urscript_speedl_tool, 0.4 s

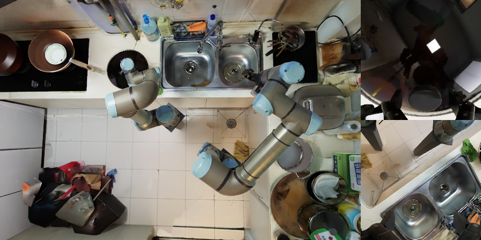R 247 1010 265, -21 96 15, -79 -26 56, 87. L -541 1471 530, -38 88 27, -58 0 -82, 72. Camera 1530, -9 99 9, 100 9 0

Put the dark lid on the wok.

speedl(in_tool([0.000, 0.000, 0.000, 0.00, 0.00, 0.00]), a=5) # right
rq_move(1) # right
speedl(in_tool([0.001, 0.000, 0.002, 0.00, 0.00, 0.00]), a=5) # left
rq_move(162) # left
